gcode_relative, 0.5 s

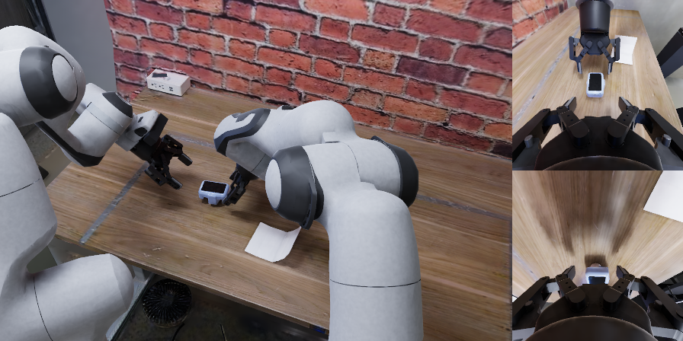R 571 205 43, -8 49 -87, -99 -17 -1, 85. L 542 325 91, 12 -70 -70, -99 -17 1, 85. Camera -221 -169 981, 67 25 -70, 35 -94 0

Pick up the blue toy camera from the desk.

T1 G91 G1 X-3.7 Y-88.0 Z68.1 A8.7 B-5.8 C13.2 S84.7
T2 G91 G1 X0.1 Y0.3 Z-0.2 A0.1 B0.0 C0.1 S84.5
